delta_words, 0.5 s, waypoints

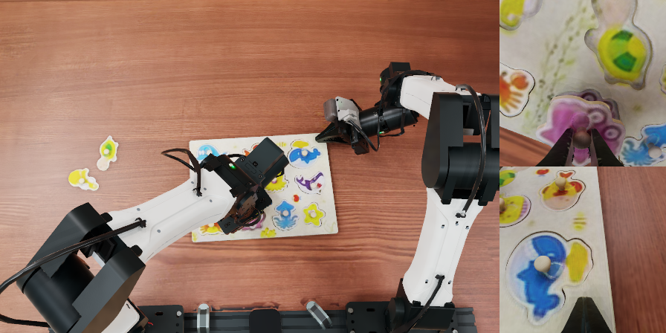R 146 859 363, -83 55 -7, -4 8 100, 0. L -20 831 195, 7 100 6, 83 -10 56, 10. Camera 880, -1 94 33, 100 1 0

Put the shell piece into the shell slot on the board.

R right 8 down 24 near 13 tipnear 3 ccw 1 tipright 6 L right 8 down 11 away 2 tipnear 3 ccw 20 close 10
